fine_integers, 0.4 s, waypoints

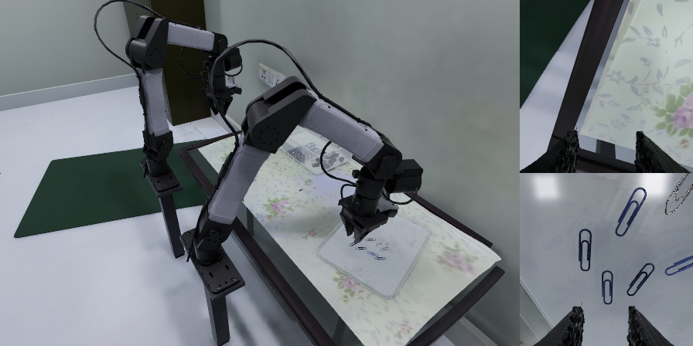R 332 -345 42, -3 2 -100, -5 -100 -2, 28. L 273 299 126, 0 0 -100, 34 -94 0, 36. Camera -153 -679 631, 42 69 -59, 85 -52 0
33160,-34509,4156,-31246,747,466,2784,27347,29883,12574,30922,5442,-44,3564

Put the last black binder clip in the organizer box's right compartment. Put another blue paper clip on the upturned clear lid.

32024,-27978,9373,-31165,1015,866,2902,27410,29847,12566,30922,5364,-63,3546
